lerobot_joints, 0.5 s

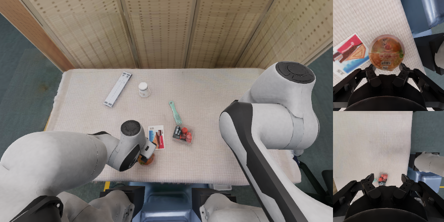R joints 0 -41 0 -155 1 112 45, 320 -248 304, -3 1 -100, -100 1 3, 85. L joints -24 -2 3 -172 3 161 49, 248 149 38, -13 6 -99, -87 47 15, 71. Camera 132 -14 878, 40 3 -92, 3 -100 -2
{"right_j1.pos": 0.4, "right_j2.pos": -41.4, "right_j3.pos": -0.1, "right_j4.pos": -154.8, "right_j5.pos": 0.7, "right_j6.pos": 111.8, "right_j7.pos": 45.3, "right_grip.pos": 100, "left_j1.pos": -24.4, "left_j2.pos": -2.0, "left_j3.pos": 2.5, "left_j4.pos": -172.0, "left_j5.pos": 2.7, "left_j6.pos": 161.4, "left_j7.pos": 48.7, "left_grip.pos": 84}

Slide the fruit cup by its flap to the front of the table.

{"right_j1.pos": 0.4, "right_j2.pos": -41.4, "right_j3.pos": -0.1, "right_j4.pos": -154.8, "right_j5.pos": 0.7, "right_j6.pos": 111.8, "right_j7.pos": 45.3, "right_grip.pos": 100, "left_j1.pos": -28.2, "left_j2.pos": -2.1, "left_j3.pos": -0.8, "left_j4.pos": -172.2, "left_j5.pos": -5.4, "left_j6.pos": 163.2, "left_j7.pos": 38.4, "left_grip.pos": 84}
